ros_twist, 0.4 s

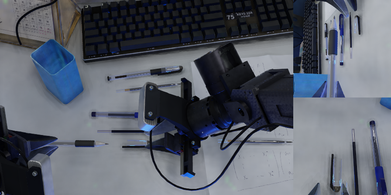R 326 31 33, 0 76 -64, 100 -3 -4, 23. L 289 190 96, 58 -67 -46, -61 2 -79, 10. Camera -5 0 715, 52 5 -85, 1 -100 -6

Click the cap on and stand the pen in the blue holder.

right_twist: {linear: {x: 0.001, y: 0.000, z: -0.002}, angular: {x: 0.01, y: 0.00, z: 0.00}}
right_gripper: {position: 0.024}
left_twist: {linear: {x: 0.000, y: 0.000, z: 0.002}, angular: {x: 0.00, y: 0.00, z: 0.00}}
left_gripper: {position: 0.000}
